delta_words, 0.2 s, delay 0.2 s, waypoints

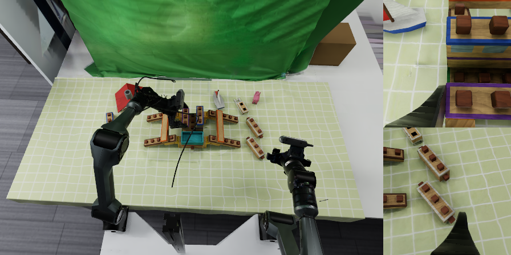R 344 809 308, 14 75 65, 98 -2 -19, 56. L -31 882 505, 69 72 -1, -2 1 -100, 95. Camera 977, 0 89 46, 100 0 0

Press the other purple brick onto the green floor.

R left 1 near 1 tipaway 0 open 1 L left 1 down 5 tipaway 0 close 40
